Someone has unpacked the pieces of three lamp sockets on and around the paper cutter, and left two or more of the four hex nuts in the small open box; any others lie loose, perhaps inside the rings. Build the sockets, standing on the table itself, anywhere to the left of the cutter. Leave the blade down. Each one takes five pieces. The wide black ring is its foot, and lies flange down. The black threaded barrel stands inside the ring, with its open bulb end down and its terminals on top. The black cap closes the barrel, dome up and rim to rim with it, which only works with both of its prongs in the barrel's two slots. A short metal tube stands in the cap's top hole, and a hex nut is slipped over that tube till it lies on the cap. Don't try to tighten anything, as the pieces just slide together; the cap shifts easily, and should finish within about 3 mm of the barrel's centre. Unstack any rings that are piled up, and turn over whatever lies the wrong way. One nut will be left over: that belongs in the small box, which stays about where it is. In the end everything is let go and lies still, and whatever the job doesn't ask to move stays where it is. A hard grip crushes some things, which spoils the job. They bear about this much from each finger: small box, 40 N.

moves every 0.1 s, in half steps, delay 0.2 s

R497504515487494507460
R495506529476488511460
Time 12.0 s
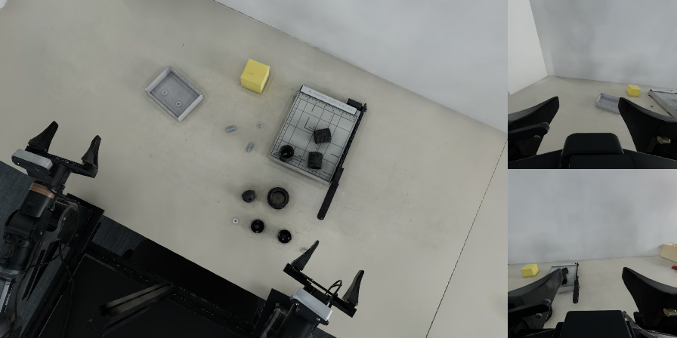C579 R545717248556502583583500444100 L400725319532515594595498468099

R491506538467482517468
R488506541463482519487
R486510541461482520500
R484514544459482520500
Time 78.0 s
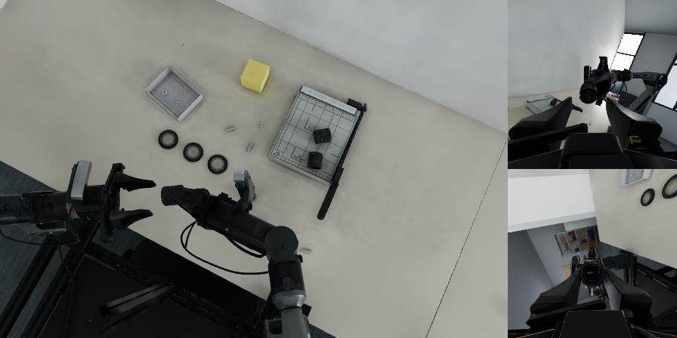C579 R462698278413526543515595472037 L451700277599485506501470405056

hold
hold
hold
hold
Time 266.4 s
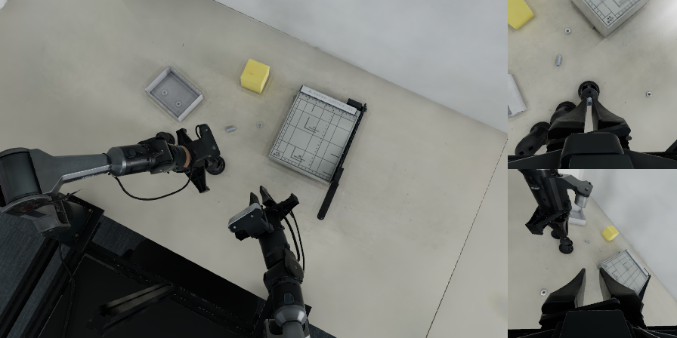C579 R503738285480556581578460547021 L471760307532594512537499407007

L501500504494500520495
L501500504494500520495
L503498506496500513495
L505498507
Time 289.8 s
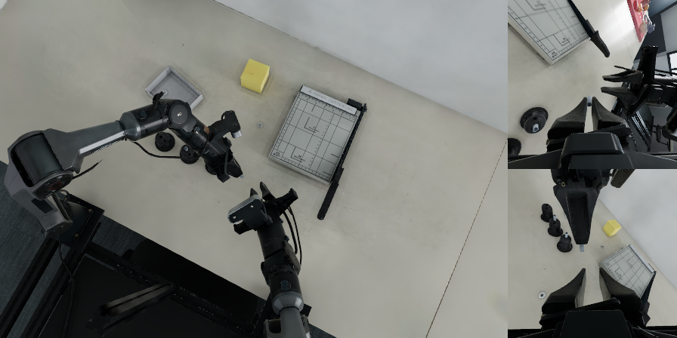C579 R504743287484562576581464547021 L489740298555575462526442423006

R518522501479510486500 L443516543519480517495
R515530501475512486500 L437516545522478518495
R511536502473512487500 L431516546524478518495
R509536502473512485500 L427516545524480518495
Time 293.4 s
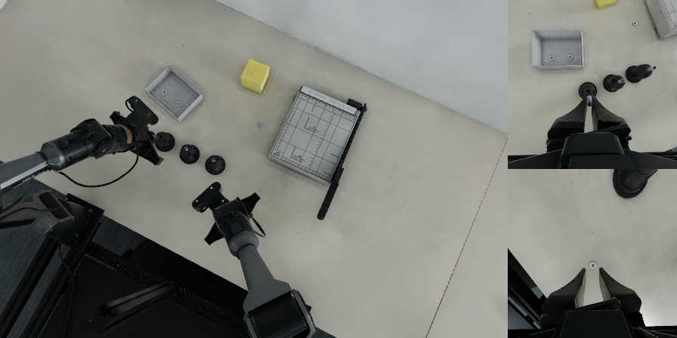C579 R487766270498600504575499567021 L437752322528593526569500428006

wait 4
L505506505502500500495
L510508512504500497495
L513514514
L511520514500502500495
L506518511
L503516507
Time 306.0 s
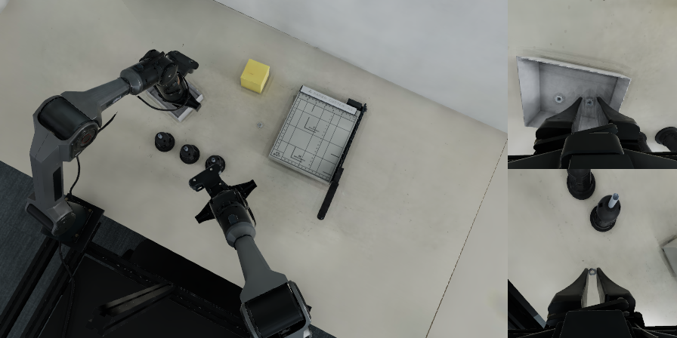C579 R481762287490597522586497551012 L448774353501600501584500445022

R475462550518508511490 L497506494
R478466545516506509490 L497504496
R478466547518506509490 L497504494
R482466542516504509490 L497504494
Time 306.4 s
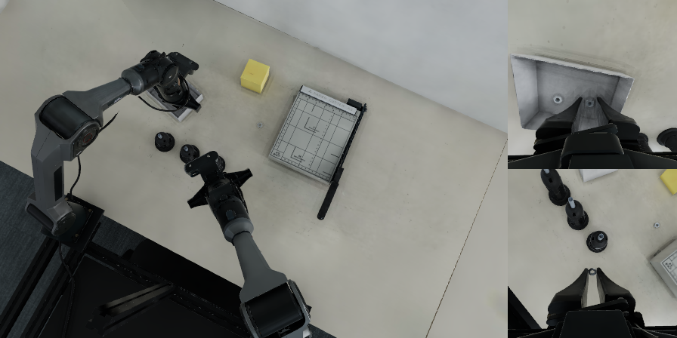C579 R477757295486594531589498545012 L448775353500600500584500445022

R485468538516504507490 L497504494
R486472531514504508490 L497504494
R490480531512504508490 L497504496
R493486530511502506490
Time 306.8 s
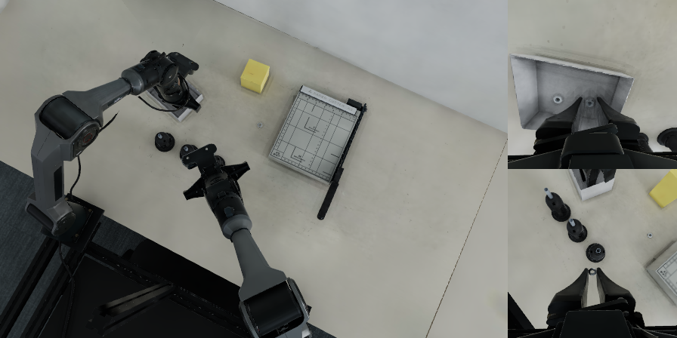C579 R475754300484592536591499542012 L448775353500600500583500445022

R497488529511502506490
R497488529511502506490
R497488525509502504490
R496486519507500505490
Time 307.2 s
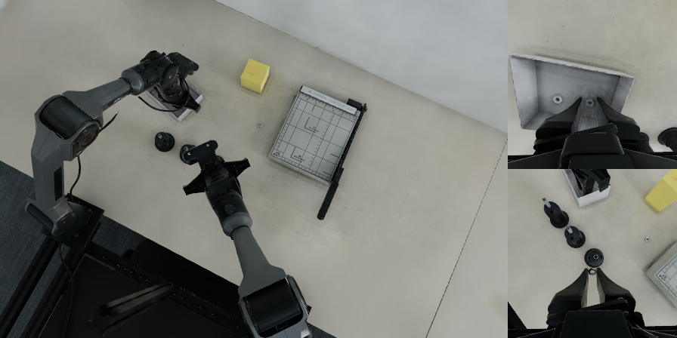C579 R475754303483590539591499540012 L448775353500600500583500445022

R495484515507500503490
R494484513507500503490
R494484511507498503490
R492484512507498503490 L500502498500500500479
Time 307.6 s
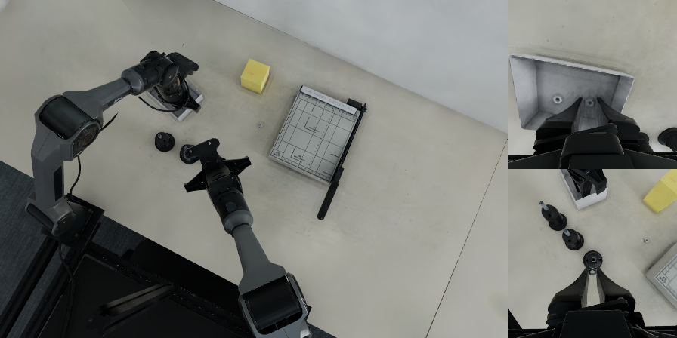C579 R475755303483590540592500540012 L448775353500600500583500445022

R494486509507500503490 L500502498500500500479
R497490507 L498500500500500500490
R498492502 L498500500500500500490
R498494500 L498500500500500500490
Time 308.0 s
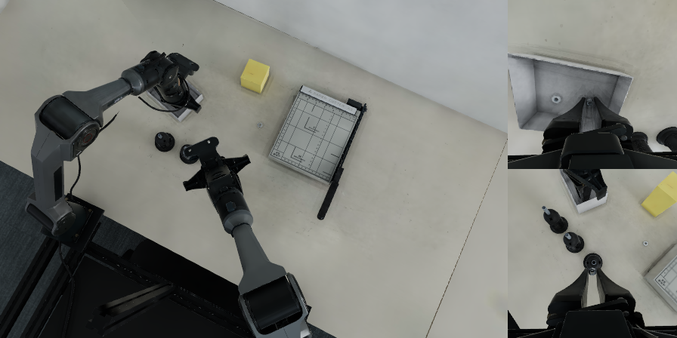C579 R475754305482589542592500540012 L448775353501600500583499445012

R500496500
R500496500
hold
hold
hold
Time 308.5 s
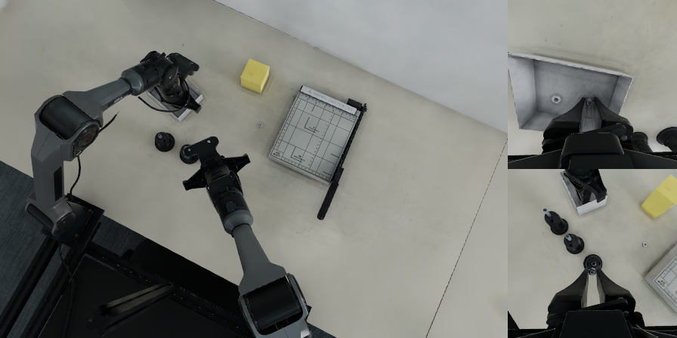C579 R475753305482589542592500540012 L448775353501600500583499445012

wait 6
R498502502
R499506504500498500490
R498508509
R498512513
R499516515
R501518514
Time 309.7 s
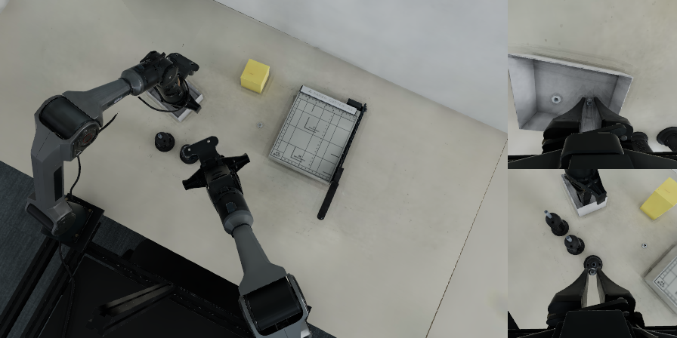C579 R474753306481588543591500540012 L448775353501600500583499445012

R502516510
R503514506
R503514504
R503514504
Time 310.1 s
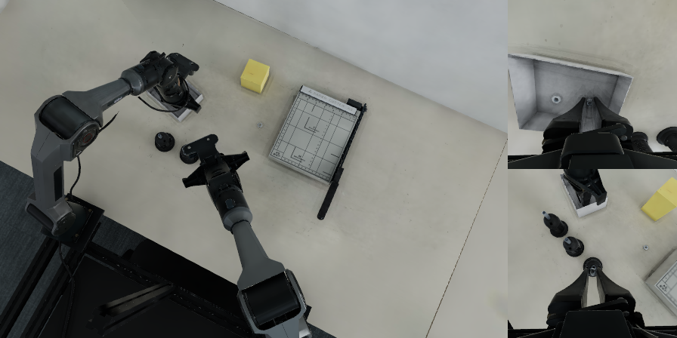C579 R474754307481588543591500540012 L448775353501600500583499445012

R502516502
R504516501
R504516501
R504516499
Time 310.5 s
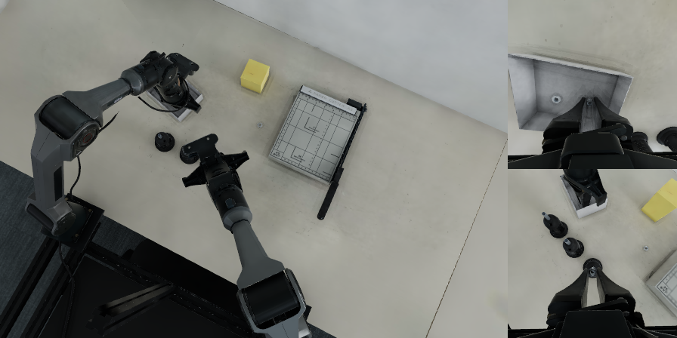C579 R474755308481588544591500540012 L448775353501600500583499445012

R504516499
R504514497
R504516497
R504512497
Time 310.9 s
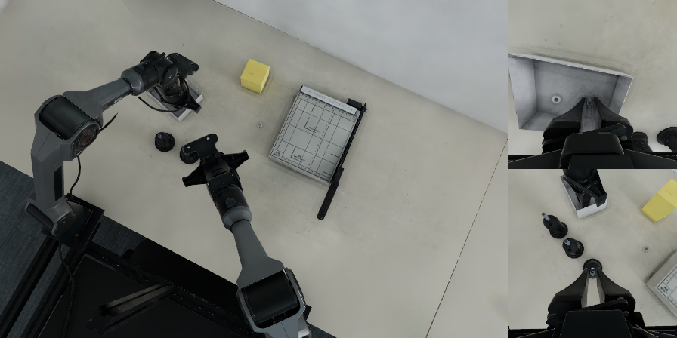C579 R474755308481588544591500541012 L448775353501600500583499445012

R504508497
R502504498
hold
hold
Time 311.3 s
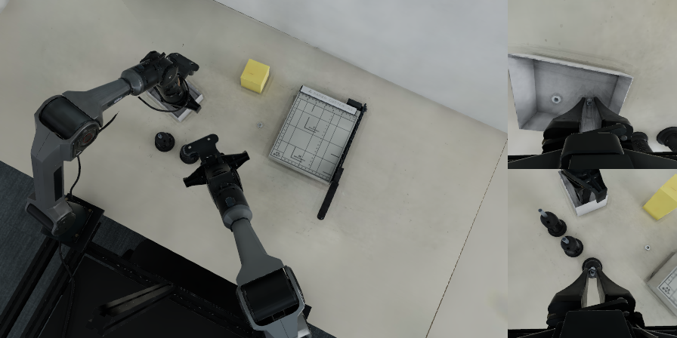C579 R474756307481589543591500541012 L448775353501600500583499445012

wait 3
R500500502
R499500504
R502504498491500496490
R503504493484500493490
R503502493482500491490
R503500493482500491490
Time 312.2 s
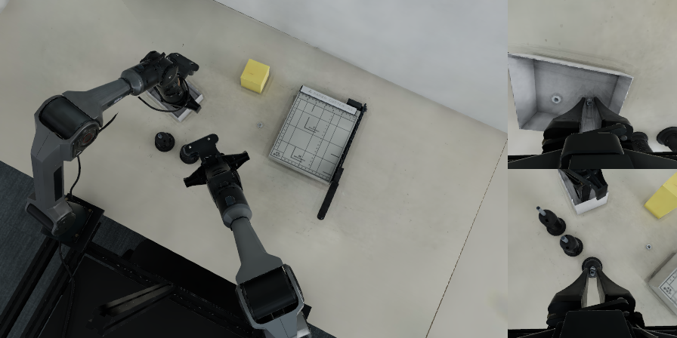C579 R474757307482590540591500541012 L448775353501600500583499445012

R503498493480500492490
R503498493480500490490
R503498495480500490490
R503498495480500490490
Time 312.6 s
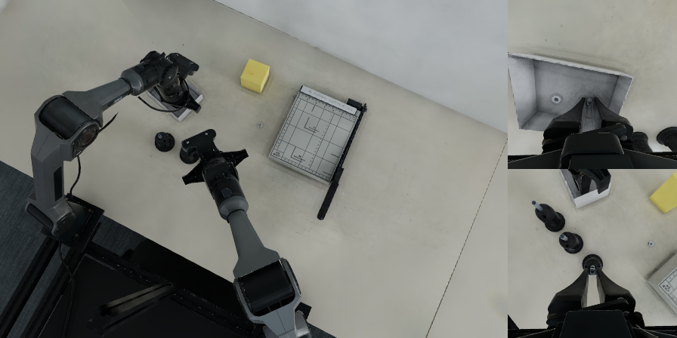C579 R474757307486594531591500541012 L448775353501600500583499445012

R503498493482500489490
R505498493482500489490
R505498493480500490490
R503500493480500490490
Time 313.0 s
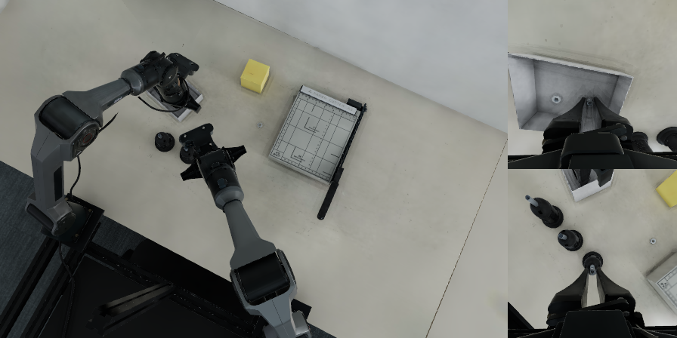C579 R474757307490597522591500541012 L448775353501600500583499445012

R503500493482500491490
R503500493482500491490
R501502496484500493490
R502504498486500492490
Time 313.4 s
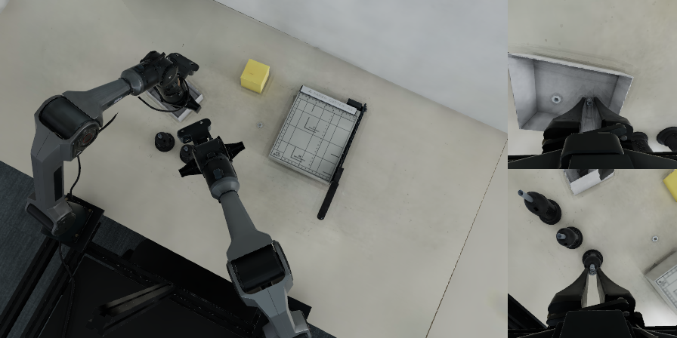C579 R474757308493599514591500541012 L448775353501600500583499445012

R502506498491500494490
R502506498493500495490
R502502500
R502498498
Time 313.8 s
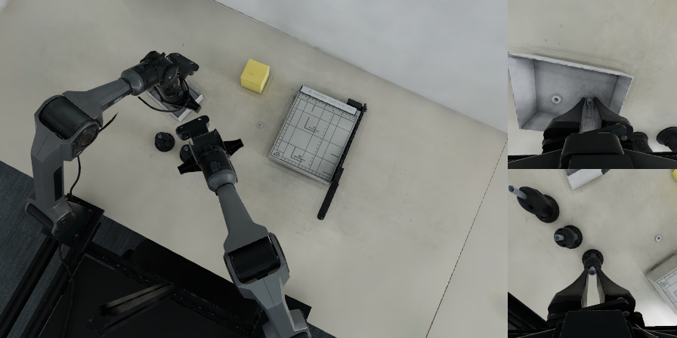C579 R474759308495599509591500541012 L448775353501600500583499445012

R502496498
R502496498
R502496498
R501494496
R501496496
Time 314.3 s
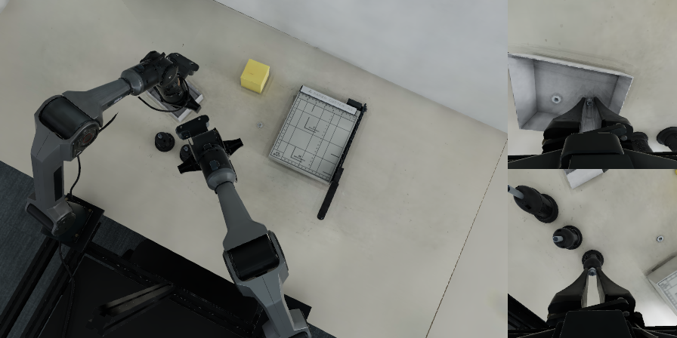C579 R473759308496600508591500541012 L448775353501600500583499445012

R502496498
hold
hold
hold
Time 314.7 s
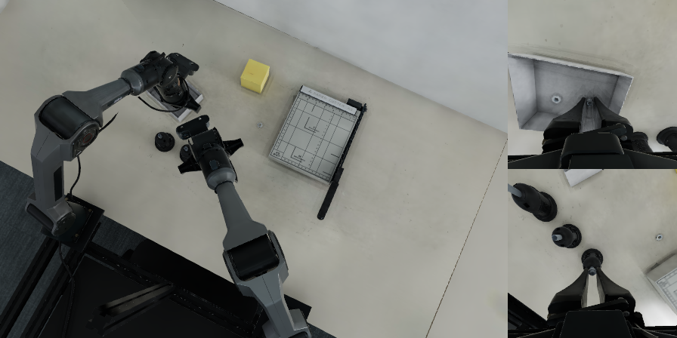C579 R474759308497600508591500541012 L448775353501600500583499445012

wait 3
R498500502 L491480496
R498502502 L484458491498500502490
R498506502 L477434496504498497490
R500508500 L479412506510498490490
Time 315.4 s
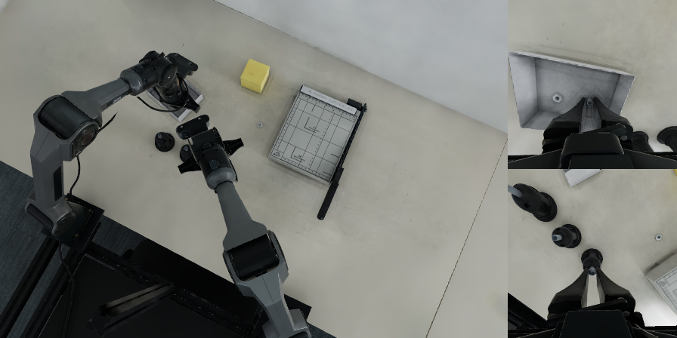C579 R474759308497600508591500541012 L445775352499600498584500446012

R500510500 L488418510514500487490
R500512500 L479422506516498487490
R500512500 L469424500516498487490
R500514500 L463424499516496487490
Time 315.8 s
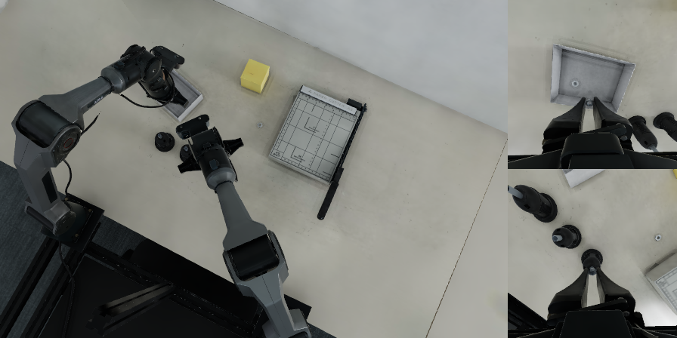C579 R474759308497600508591500541012 L440763353502600503585499447012

R500512500 L460426495520496486490
R500512500 L459428489519494484490
R500512500 L456430484519492484490
R500512500 L469442490518494486490
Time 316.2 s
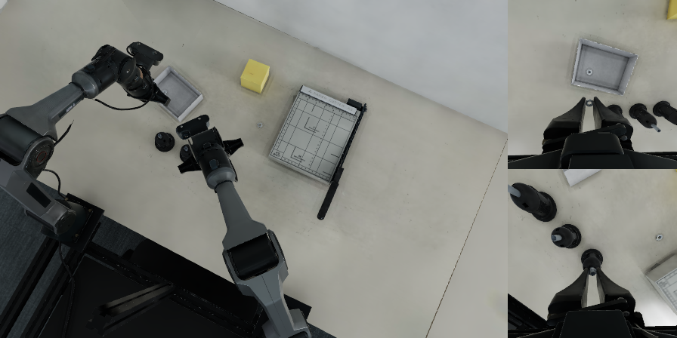C579 R474759308497600507591500541012 L429754350506599510587499451012

R500512500500500500523 L469448486518494486490
R500512500500500500523 L463450479520492486490
R500510500500500500516 L456448472522490486490
R500506500 L470454479520492488490
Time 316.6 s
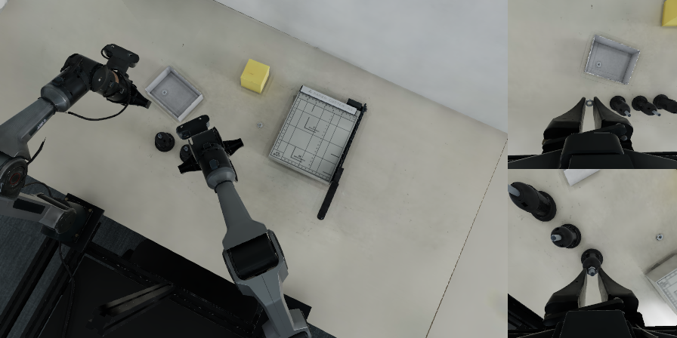C579 R474760308497600507591500541031 L420747346510598517589499455012

L491466494517496491490
L507476503511500492490
R502492498 L514480508509502494490
R503484495498500498500 L516480509507502495490
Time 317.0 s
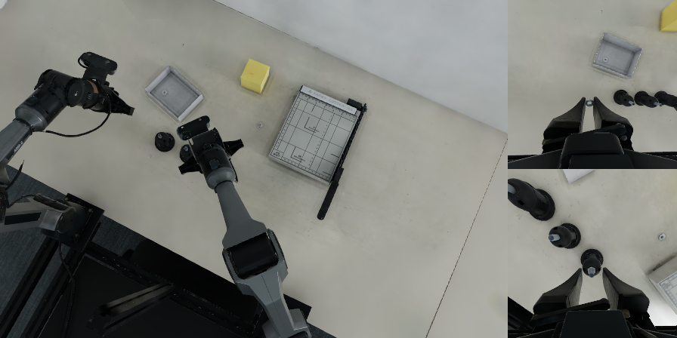C579 R474761308497600507591500541033 L414743343512597523591499459012

R503476495 L518480509507502495490
R501466496 L516480509507502495490
R505454503502502502500 L514482510507500495490
R510444512507504503500 L512486508505500495490
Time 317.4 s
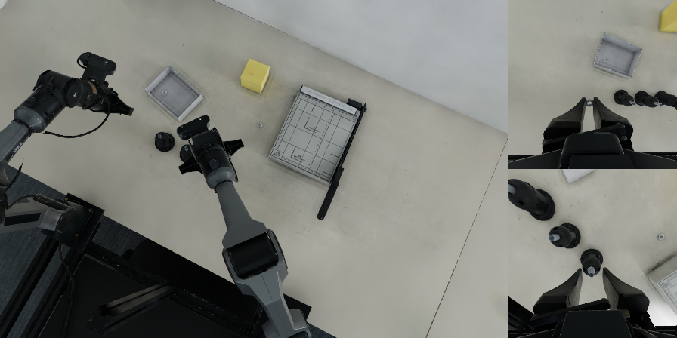C579 R474760308497600507591500541033 L414743343512596524591499459012

R525454536509510504488 L509490504
R540466558511514506488 L507496503
R538480548509512504493
R544500547505514503500
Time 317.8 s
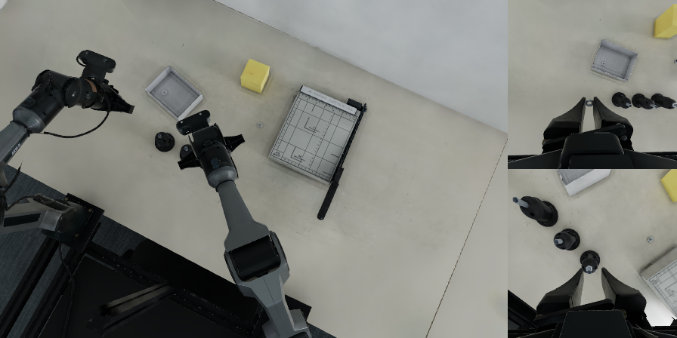C579 R476754313496599512593499538022 L416741344514595526591498459012

R548516548502514502500
R556520560502516502500
R542512547502512502500
R543512545505512503500
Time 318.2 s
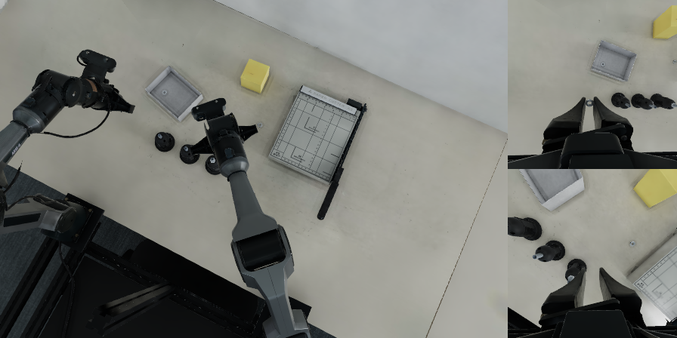C579 R484756321497599514595499530021 L416741344514595526591498459012

R549516545505512503500
R556518550505514503500
R549514545505512503500
R542510537505510503500
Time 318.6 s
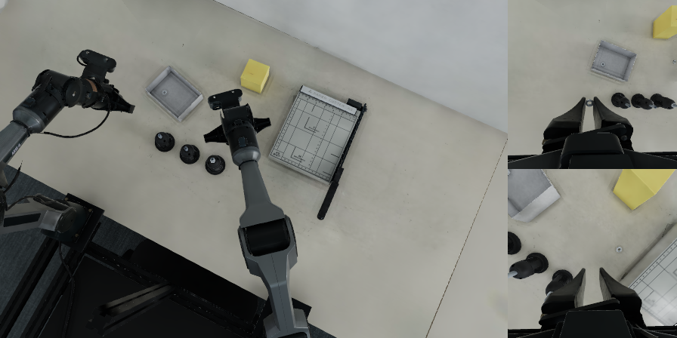C579 R493760328498599515597499523021 L416741344514595526591498459012

R535508532505506503500
R530506529505506503500
R527504523504504501500
R522500520504504501500
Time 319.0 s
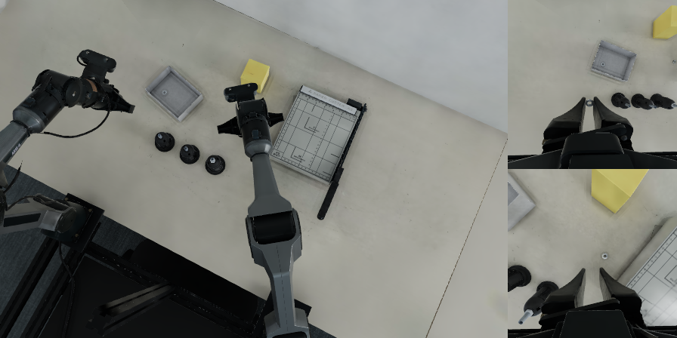C579 R499763332498599516598499518021 L416741344514595526591498459012

R518498519
R516498517505504503500
R516498517
R516498517
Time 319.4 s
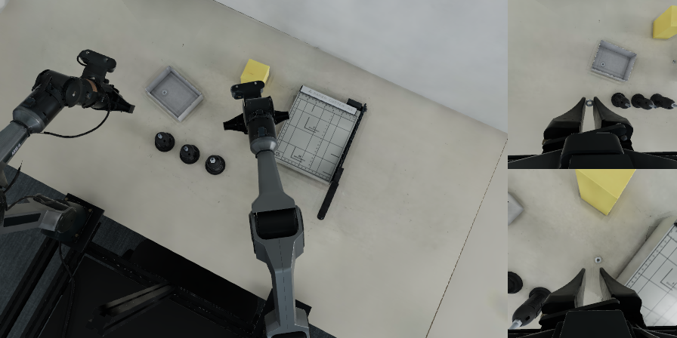C579 R502765334499599517599499515021 L416741344514595526591498459012

R515498515504502501500
R510494512
R506492509
R503492507
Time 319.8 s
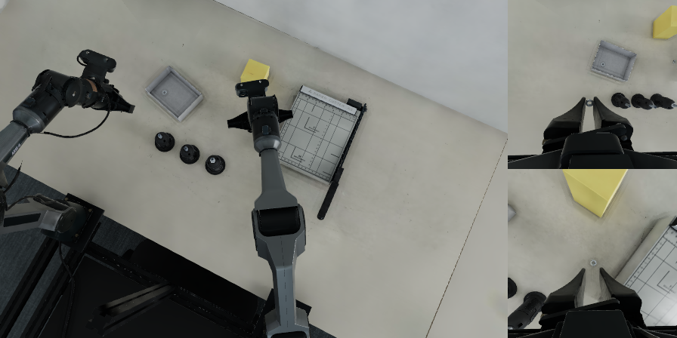C579 R504766336499598517599499514021 L416741344514595526591498459012

R502492508
R502492508
R502492508
R503494506
R502496502
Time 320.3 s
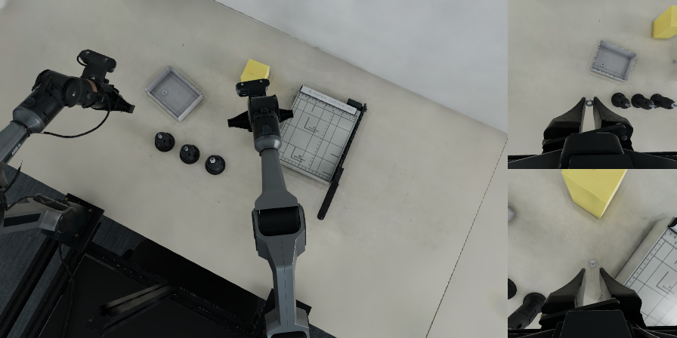C579 R504765336499598518599499514021 L416741344514595526591498459012

hold
hold
hold
hold
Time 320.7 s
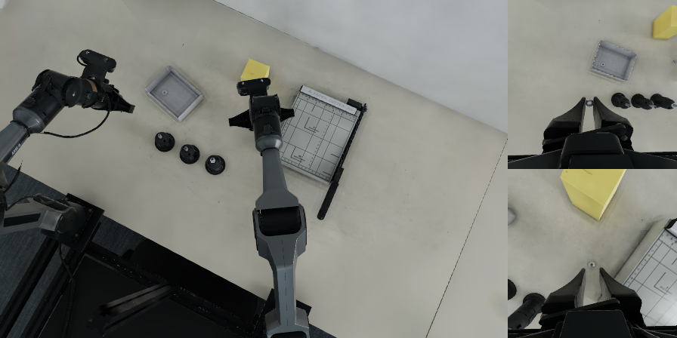C579 R505765337498598519599499514021 L416741344514595526591498459011

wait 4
R498508500498500500500 L519510480504512499490
R496518501496498499500 L539520458507524497490
R494522501 L540522454507526497490
R494530501 L543526449509528496490
R494536503494498499500 L549528448511530496490
R495534505 L546526452511526496490
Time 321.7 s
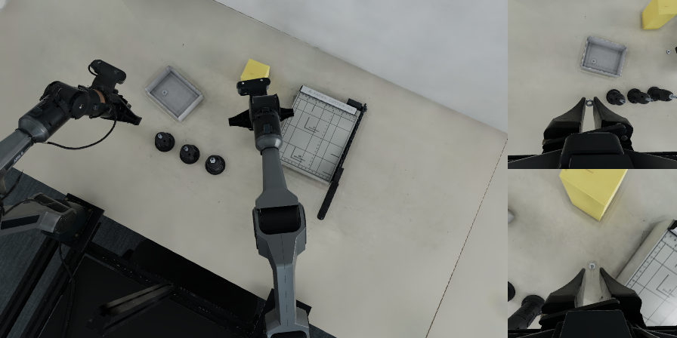C579 R505767337498598518599499514021 L422745338519594527585498447011

R493530505 L540526456509524494490
R494524503 L533522459507520495490
R495520505 L525520463507518497490
R493518505 L520516466507516497490
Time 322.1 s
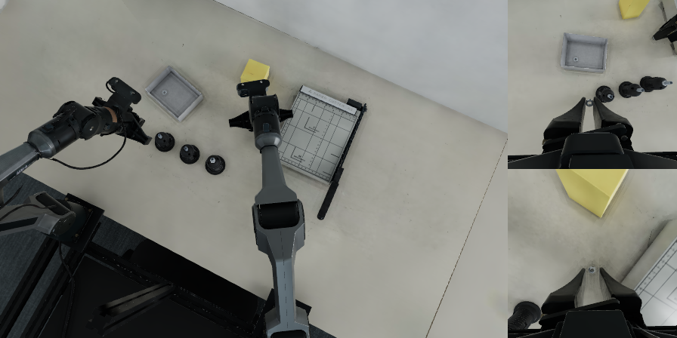C579 R505772337499599516599499514021 L430749330526592529576499435011

R493512505 L512510477506510497490
R494510503 L507510484504506499490
R494508501 L506512487502504500490
R494508501 L505514485502504500490
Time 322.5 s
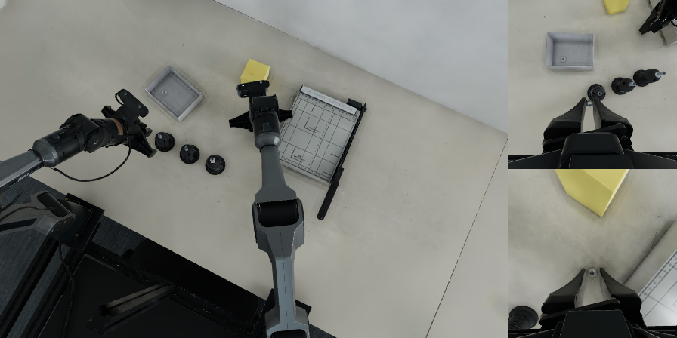C579 R505774338499599516599499514021 L433752326529591529572499430011

R494510499 L503516485
R495510497 L501516485500504502490
R495512497496498499500 L499518486
R495512495 L499518486500504502490
